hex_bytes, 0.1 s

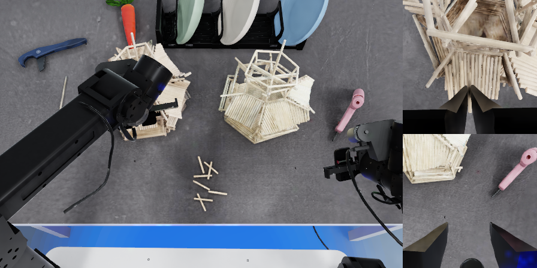R 305 678 250, -12 82 56, 98 0 21, 43. L -126 705 343, -9 92 37, 98 1 21, 3. Camera 848, 2 92 39, 100 -2 0

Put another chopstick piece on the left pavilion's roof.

80080080080080080084F82180787C800800800FFF
